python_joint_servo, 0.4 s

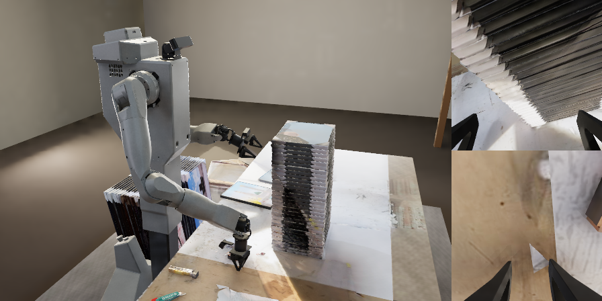R joints -27 -29 64 62 75 38 53, 503 -189 17, 0 -9 -100, 15 98 -9, 34. L joints -30 16 -1 -133 -6 36 0, 443 258 419, 93 2 -38, -12 -93 -34, 89. Camera 984 -1643 1142, -33 88 -34, 94 35 0
right.servo_j([-0.478, -0.499, 1.110, 1.089, 1.310, 0.661, 0.928])
right.gripper.move(0.034)
left.servo_j([-0.523, 0.288, -0.009, -2.318, -0.107, 0.620, 0.000])
left.gripper.move(0.089)

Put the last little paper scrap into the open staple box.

right.servo_j([-0.481, -0.481, 1.114, 1.057, 1.324, 0.660, 0.903])
right.gripper.move(0.035)
